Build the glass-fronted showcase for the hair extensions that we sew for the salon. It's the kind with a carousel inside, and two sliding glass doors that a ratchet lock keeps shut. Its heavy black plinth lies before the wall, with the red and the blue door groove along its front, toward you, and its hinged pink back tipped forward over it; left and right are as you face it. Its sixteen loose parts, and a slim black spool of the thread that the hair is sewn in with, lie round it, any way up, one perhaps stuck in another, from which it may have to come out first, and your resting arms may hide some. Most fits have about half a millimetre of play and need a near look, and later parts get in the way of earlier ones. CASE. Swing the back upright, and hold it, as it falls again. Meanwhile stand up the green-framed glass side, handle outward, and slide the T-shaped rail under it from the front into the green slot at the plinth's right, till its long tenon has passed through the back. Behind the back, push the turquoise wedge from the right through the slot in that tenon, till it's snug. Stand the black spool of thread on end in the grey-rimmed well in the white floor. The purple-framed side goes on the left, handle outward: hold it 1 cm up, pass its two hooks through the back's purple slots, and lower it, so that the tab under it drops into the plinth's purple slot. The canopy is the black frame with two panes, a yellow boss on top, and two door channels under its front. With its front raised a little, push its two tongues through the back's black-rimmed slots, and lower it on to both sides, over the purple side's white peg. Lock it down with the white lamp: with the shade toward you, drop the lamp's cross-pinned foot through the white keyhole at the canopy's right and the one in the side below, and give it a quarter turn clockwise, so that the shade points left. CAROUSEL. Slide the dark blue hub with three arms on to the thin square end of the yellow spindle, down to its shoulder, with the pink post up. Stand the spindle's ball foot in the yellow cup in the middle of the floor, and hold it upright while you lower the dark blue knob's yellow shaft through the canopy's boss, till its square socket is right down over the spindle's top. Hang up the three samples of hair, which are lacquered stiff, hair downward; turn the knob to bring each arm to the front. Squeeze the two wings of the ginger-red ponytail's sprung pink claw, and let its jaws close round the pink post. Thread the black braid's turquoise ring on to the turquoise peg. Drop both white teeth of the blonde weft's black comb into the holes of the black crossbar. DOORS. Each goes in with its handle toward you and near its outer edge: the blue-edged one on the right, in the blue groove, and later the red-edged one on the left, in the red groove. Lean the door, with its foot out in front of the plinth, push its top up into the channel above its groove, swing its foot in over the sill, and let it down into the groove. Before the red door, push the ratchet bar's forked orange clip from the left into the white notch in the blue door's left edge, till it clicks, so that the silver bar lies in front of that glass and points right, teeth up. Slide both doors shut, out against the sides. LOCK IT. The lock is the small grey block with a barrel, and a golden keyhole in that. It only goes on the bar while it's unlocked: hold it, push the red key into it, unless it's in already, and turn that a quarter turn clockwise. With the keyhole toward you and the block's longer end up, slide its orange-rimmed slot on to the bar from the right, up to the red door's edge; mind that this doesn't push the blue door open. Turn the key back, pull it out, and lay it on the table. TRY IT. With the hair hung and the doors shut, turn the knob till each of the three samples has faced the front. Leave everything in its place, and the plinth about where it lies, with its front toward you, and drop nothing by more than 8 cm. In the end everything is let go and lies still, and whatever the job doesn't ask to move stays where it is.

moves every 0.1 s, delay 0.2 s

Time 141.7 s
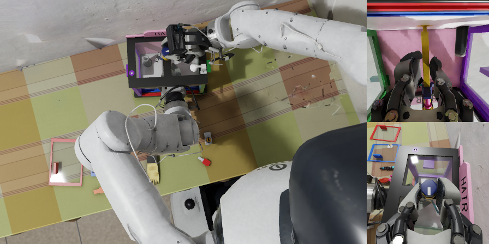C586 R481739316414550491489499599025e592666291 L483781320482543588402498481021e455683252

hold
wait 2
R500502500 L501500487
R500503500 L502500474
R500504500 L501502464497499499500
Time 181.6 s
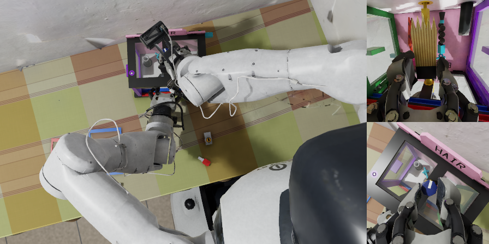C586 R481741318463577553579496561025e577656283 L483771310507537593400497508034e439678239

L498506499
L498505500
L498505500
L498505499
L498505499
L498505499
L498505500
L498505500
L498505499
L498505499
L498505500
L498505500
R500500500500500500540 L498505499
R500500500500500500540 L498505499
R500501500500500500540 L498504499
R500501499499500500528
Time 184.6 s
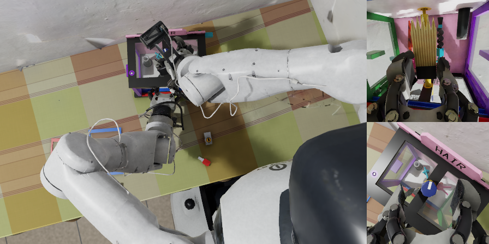C586 R481741318462576552579497561080e577656283 L482773310506539592400497508044e439678239

hold
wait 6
R510486489501499502500 L499496488
R521471479502497503500 L498491476498500500500
R528471473505492509500 L492490462489500501500
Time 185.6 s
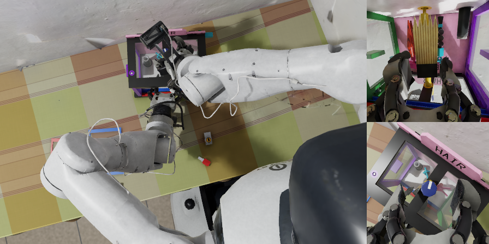C586 R483740317462576553579497562080e581654284 L483772308506539592400497508045e438675238

R533478473509488514500e549479509 L489488454482500501500
R540492469509486515500e548486507 L483493457477499501500
R542497471511486515500 L477500463474498500500
R539511473509487513500 L472503468472497500493
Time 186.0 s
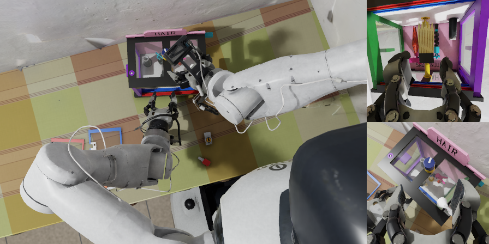C586 R495729306440559554568502573080e597649288 L478772290505562579400497509045e434662233

R535521475507489511500 L469506470470496501493
R532530478506491510500 L468506472470497501492
R530535480505491509500 L467507473470497501495
R530542480505491508500e500535507 L465508473469497501493
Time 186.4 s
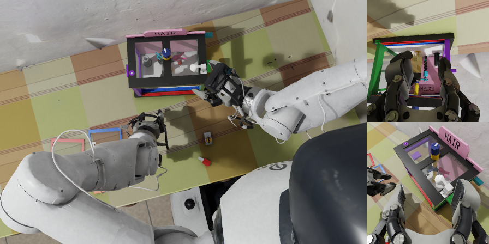C586 R508733295421536549553502585080e609655291 L467777273503591542400501505038e436645230

R529545481506491509500e496541506 L467509473469497501495
R529547481506491508500 L466509473470497501495
R529547481506491508500 L467511471469497501500
R517530489503495504500 L466512470468497501500
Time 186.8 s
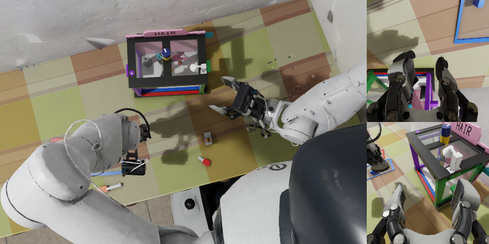C586 R520748287410518539540500592080e611669293 L455781257501600495400501499030e443641236

R507515497 L468513470469497501500
L468513470469497501500
Re508505500 L468514469468497500500
Re508505500 L480510483482498500500
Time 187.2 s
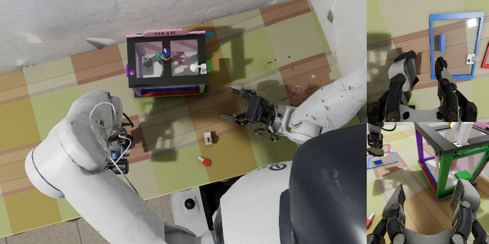C586 R524755284408514536536499593080e611679293 L442784242502586449400499495029e447652245

L493507496496500501500
hold
hold
hold
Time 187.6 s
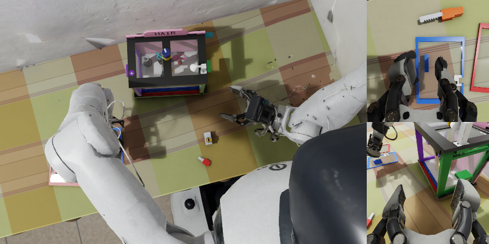C586 R524755284408514536536499593080e612679293 L437786237502577436400497494029e448664249

hold
hold
hold
hold
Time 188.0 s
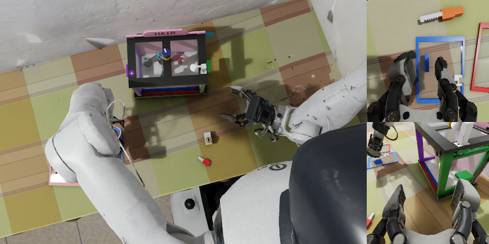C586 R524755284408514536536499593080e612679293 L437786237502577436400497494029e449664249

L499509501
L500516501
L501517500
L502513500
L501511500
